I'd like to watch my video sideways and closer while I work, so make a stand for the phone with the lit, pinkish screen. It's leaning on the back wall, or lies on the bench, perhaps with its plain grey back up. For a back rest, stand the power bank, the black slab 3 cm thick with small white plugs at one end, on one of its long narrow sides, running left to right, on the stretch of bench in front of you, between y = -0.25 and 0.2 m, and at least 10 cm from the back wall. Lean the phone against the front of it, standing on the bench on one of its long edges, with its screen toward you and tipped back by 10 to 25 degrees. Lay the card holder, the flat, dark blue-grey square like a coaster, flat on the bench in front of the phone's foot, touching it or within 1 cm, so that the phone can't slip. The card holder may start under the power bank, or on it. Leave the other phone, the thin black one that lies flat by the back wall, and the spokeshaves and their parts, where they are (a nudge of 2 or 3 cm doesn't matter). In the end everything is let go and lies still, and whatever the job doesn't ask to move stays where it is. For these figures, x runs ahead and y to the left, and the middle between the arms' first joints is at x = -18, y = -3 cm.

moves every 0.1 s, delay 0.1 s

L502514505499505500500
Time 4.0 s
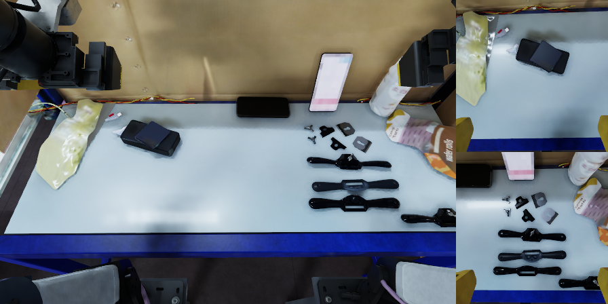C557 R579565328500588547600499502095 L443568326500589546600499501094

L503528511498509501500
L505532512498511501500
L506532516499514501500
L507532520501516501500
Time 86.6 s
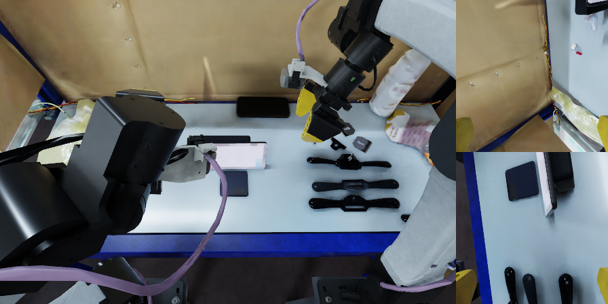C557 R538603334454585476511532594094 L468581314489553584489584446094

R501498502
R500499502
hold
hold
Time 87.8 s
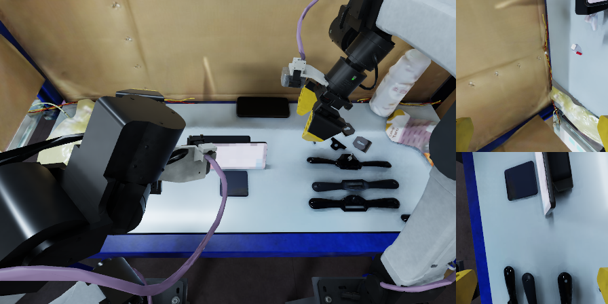C557 R539602335454585477512532594094 L468581314489553584489584446094

hold
hold
hold
hold
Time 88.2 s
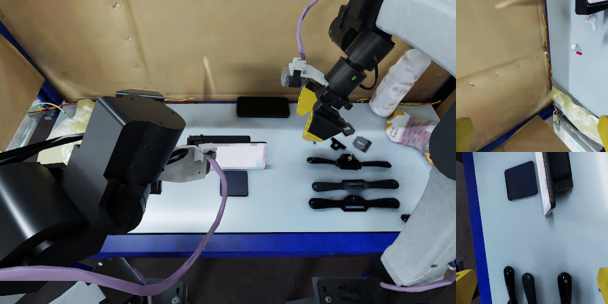C557 R539602335454585477511532594094 L468581314489553584489584446094

done
